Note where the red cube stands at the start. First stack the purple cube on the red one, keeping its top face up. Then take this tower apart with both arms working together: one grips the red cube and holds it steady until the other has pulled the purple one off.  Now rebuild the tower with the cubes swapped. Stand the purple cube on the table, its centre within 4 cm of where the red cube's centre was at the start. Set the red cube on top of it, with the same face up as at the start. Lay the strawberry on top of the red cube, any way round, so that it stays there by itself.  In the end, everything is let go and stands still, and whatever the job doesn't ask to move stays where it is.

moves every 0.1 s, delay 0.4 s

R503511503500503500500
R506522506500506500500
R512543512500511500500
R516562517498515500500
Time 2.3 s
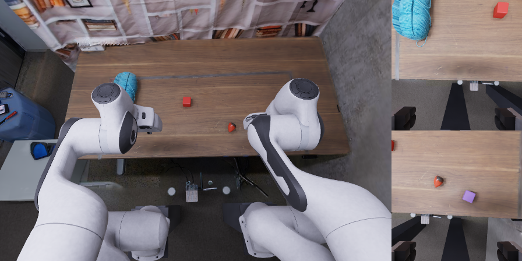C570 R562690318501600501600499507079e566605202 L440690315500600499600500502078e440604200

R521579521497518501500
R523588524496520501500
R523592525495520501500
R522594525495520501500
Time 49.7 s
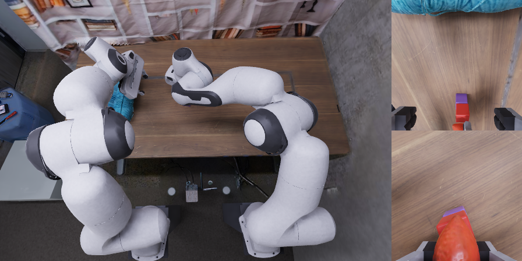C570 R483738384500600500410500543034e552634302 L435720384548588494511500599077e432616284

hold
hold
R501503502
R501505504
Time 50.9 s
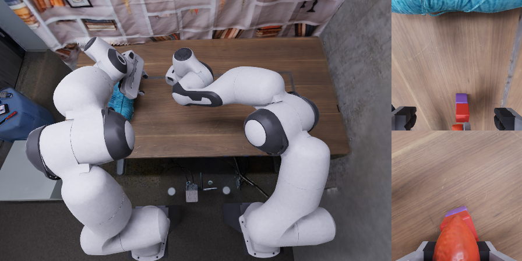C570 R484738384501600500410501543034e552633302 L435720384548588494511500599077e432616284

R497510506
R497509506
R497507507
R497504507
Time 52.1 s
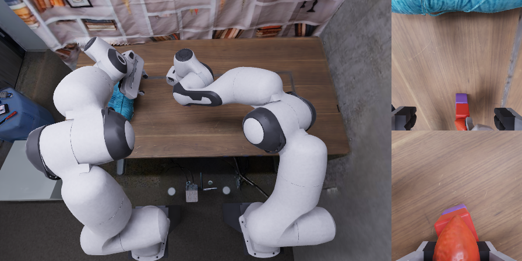C570 R483741385500600500410500543034e552636304 L435720384548588494511500599077e432616284

R500500500
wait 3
R500500499500500500540
R500500499500500500540
R501500499500500500532
R501500499500500500510
hold
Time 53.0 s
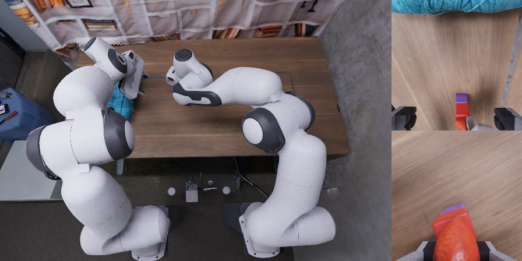C570 R483742386500600501410500543040e551637304 L435720384548588494511500599077e432616284

hold
hold
R500490499
R500481499
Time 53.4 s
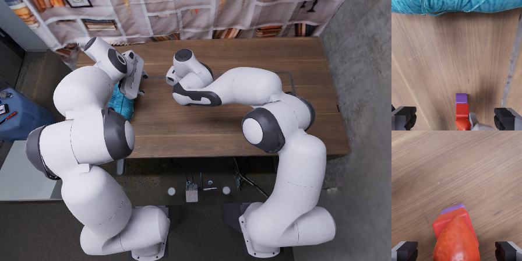C570 R483742386500600501410500543076e551636304 L435720384548588494511500599077e432616284

R500464499
R501449498
R502444495
R503446492
R504459491497500500500
R505471491496500500500
R505483491496500501500
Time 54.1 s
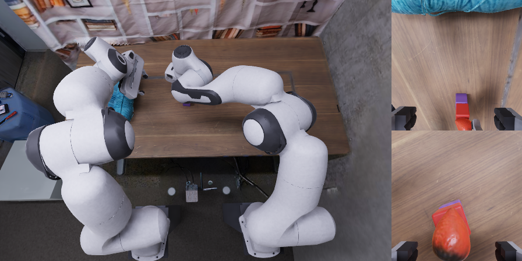C570 R482735388500600503409499542076e551634302 L435720384548588494511500599077e432616284

R504489491496501501500
R504492491496501501500
R503492491496501501500
R503492491496501501500
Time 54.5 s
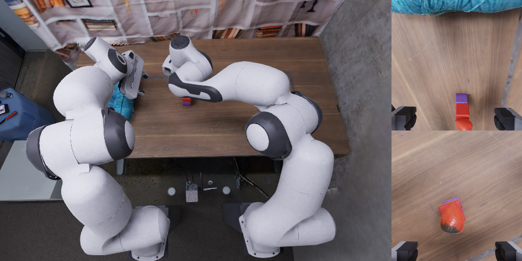C570 R482724388501600504409499542076e552629299 L435720384548588494511500599077e432616284

R503492491496501501500
R503492493
R503494495
R502496496
R501500497
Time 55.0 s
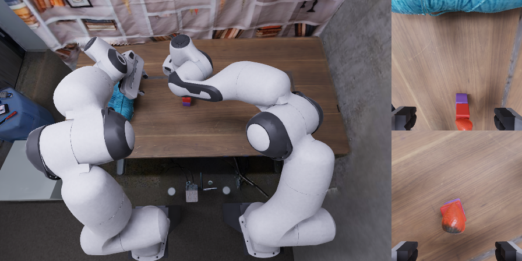C570 R483723387501600502410500543076e552629299 L435720384548588494511500599077e432616284

R501502497
R501502498
hold
hold
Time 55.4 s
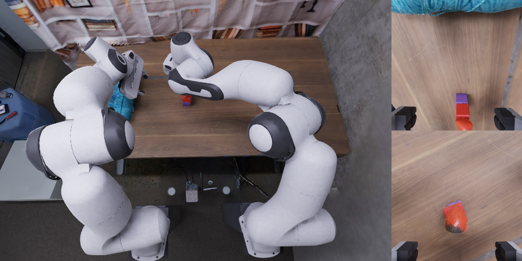C570 R483721386500600500410500543076e553628298 L435720384548588494511500599077e432616284

hold
hold
hold
hold
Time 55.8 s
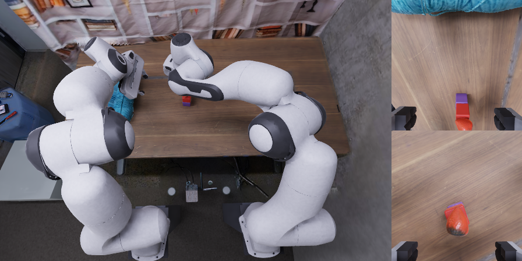C570 R483722385500600500410501543076e553628298 L435720384548588494511500599077e432616284

hold
hold
hold
hold
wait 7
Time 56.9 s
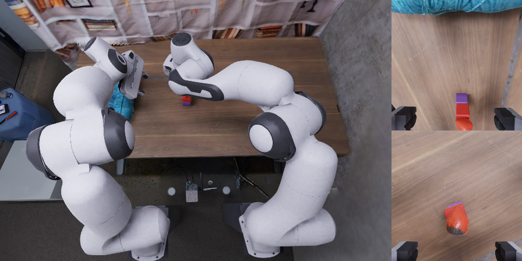C570 R483721386500600500410500543076e553628298 L435720384548588494511500599077e432616284

done
